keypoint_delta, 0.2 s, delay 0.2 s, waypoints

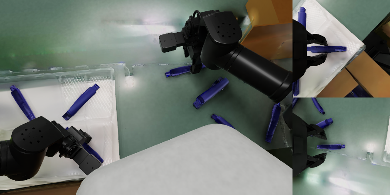R 165 796 387, 0 100 0, -24 0 97, 59. L -233 852 80, 0 100 0, -65 0 -76, 34. Camera 869, 0 95 30, 100 0 0

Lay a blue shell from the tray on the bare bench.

R500501500499500504501500495 L501492500520500526476500474
